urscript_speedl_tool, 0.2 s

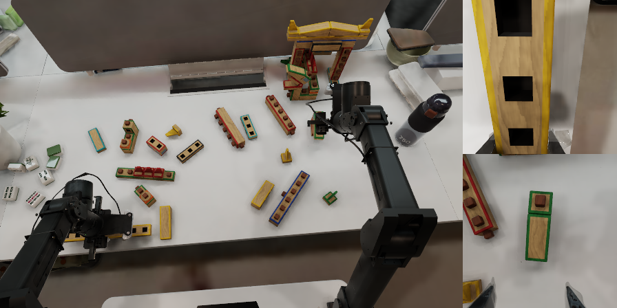R 279 746 480, -1 86 51, 100 1 1, 49. L -377 862 189, -1 100 3, 7 3 -100, 31. Camera 903, -2 89 46, 100 2 0

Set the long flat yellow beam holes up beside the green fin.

speedl(in_tool([-0.125, -0.180, -0.158, 0.80, 0.50, -1.04]), a=5) # right
rq_move(111) # right
speedl(in_tool([0.189, -0.035, -0.187, 0.88, 0.64, -0.08]), a=5) # left
rq_move(198) # left
